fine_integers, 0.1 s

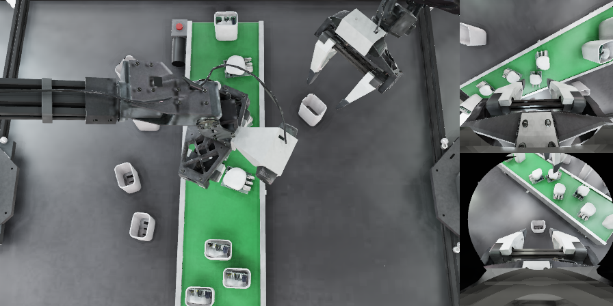R 171 -180 77, -49 51 -71, 72 69 0, 62. L 55 5 90, 0 -4 -100, -90 43 -2, 56. Camera -155 -24 817, 28 2 -96, 0 -100 -2
17131,-18010,7718,-9434,-21989,-3892,6163,5452,531,8999,16631,-26435,491,5585

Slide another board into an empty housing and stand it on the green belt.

16929,-17766,7055,-9432,-21976,-3875,6296,5411,461,8407,16595,-26464,494,5594
